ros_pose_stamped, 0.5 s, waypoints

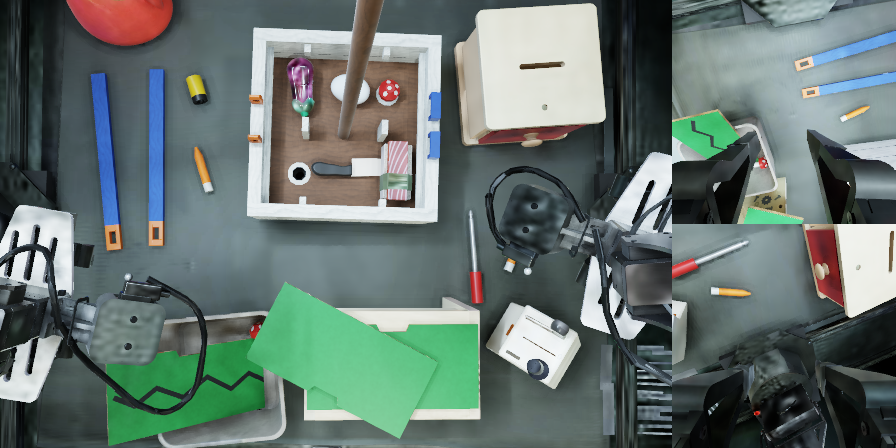R 12 -286 223, 23 -27 -93, 92 -24 30, 49. L -50 243 208, 0 0 -100, 98 -17 0, 42. Camera -2 3 701, 3 -3 -100, 0 -100 3
right_pose: {position: {x: 0.0120, y: -0.2863, z: 0.2234}, orientation: {x: 0.787, y: 0.589, z: 0.009, w: 0.181}}
right_gripper: {position: 0.0495}
left_pose: {position: {x: -0.0502, y: 0.2434, z: 0.2077}, orientation: {x: -0.766, y: -0.643, z: 0.000, w: 0.003}}
left_gripper: {position: 0.0417}

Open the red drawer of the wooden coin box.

right_pose: {position: {x: 0.0238, y: -0.2732, z: 0.2294}, orientation: {x: 0.888, y: 0.426, z: 0.100, w: 0.139}}
right_gripper: {position: 0.0496}
left_pose: {position: {x: -0.0503, y: 0.2433, z: 0.2077}, orientation: {x: -0.766, y: -0.642, z: 0.000, w: 0.003}}
left_gripper: {position: 0.0423}
